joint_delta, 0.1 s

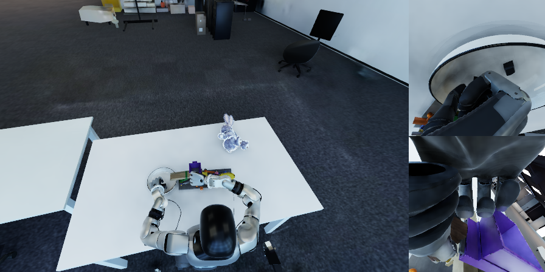R joints -70 -33 56 1 -60 -30 20, 330 63 123, 54 4 -84, 5 -100 -2, 23, tips 6 -79 134, 6 -114 133, 13 -77 86, 27 -80 86, 39 -82 70. L joints -16 48 -15 -6 23 49 -28, 347 263 28, 29 -41 -86, 82 57 0, 30, tips 7 71 135, 4 114 133, 10 78 86, 25 81 82, 38 84 71. Camera -129 50 1011, 66 -4 -75, -4 -100 2

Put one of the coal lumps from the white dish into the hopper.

R500500500500500500500504t500499500i500501500m500500500r500500500 L491487486522508494514497t500500500i500500500m500500500l500500500
